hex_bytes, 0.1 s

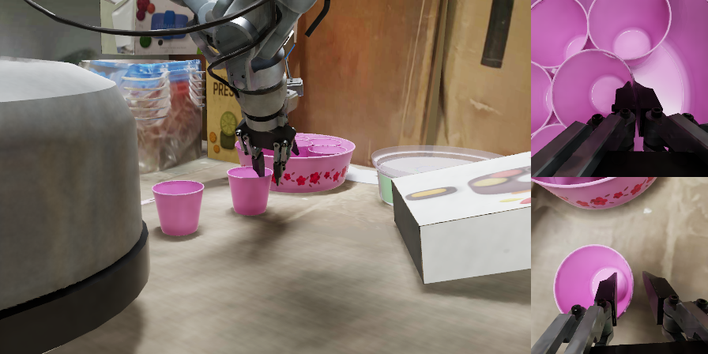R 10 227 825, 9 86 51, 91 13 -39, 27. L 64 219 1011, 50 86 10, -6 15 -99, 3. Camera 291, 0 26 96, 100 -1 0

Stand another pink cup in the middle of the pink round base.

800800800800800800B817FE807805800800800FFF
